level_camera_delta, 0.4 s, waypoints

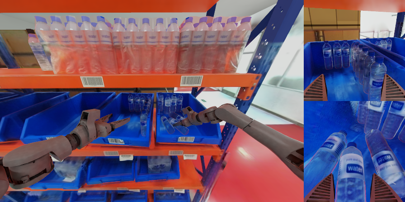R 228 503 625, -34 69 64, 86 -5 51, 80. L -198 311 444, 33 24 91, 94 0 -34, 119. Base. Camera 565, 0 41 91, 100 0 0

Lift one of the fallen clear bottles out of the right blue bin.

R496523506498500500499 L500501500499500500500 B500500500
